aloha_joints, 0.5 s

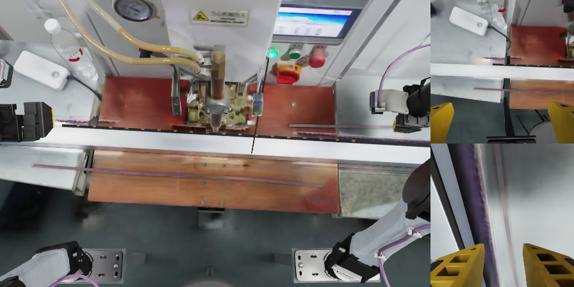R joints -26 114 95 -69 -3 -108, 349 -469 87, 4 3 -100, 99 -13 4, 33. L joints 12 76 97 -84 6 10, 270 347 296, 46 -1 -89, -1 -100 1, 93. Camera 37 -8 877, 30 -1 -95, 0 -100 1
[0.205, 1.334, 1.695, -1.464, 0.107, 0.181, 1.00, -0.448, 1.985, 1.650, -1.211, -0.046, -1.883, 0.35]

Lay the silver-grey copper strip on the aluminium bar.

[0.205, 1.334, 1.695, -1.464, 0.107, 0.181, 1.00, -0.440, 2.065, 1.635, -1.138, -0.013, -1.986, 0.36]
